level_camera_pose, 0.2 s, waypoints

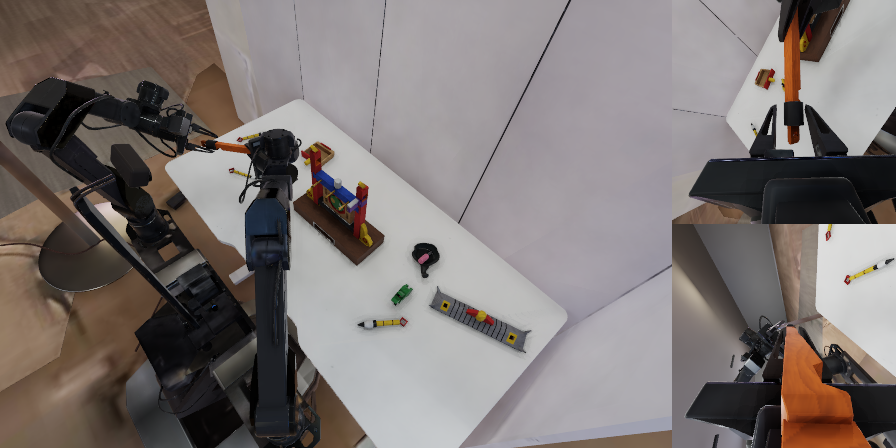R -240 683 720, -63 26 73, 4 95 -30, 18. L -349 692 753, 85 51 9, -21 50 -84, 40. Camera 900, 0 82 57, 100 0 0
R440671430437526573504595470018 L413673438585551509479550416040

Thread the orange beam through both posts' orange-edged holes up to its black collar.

R440671430437526573504595470000 L413674438585552508478549415000
